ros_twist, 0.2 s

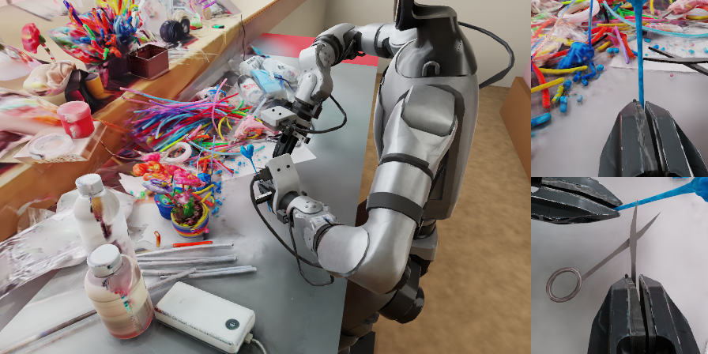R 235 -8 103, 30 47 -83, 84 -54 0, 3. L 251 51 78, 72 -64 -25, -67 -75 0, 2. Camera 74 593 557, 23 -74 -63, -95 -30 0

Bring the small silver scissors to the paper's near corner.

right_twist: {linear: {x: -0.023, y: -0.012, z: -0.001}, angular: {x: 0.00, y: 0.00, z: 0.00}}
right_gripper: {position: 0.000}
left_twist: {linear: {x: 0.000, y: 0.000, z: 0.000}, angular: {x: 0.00, y: 0.00, z: 0.00}}
left_gripper: {position: 0.000}
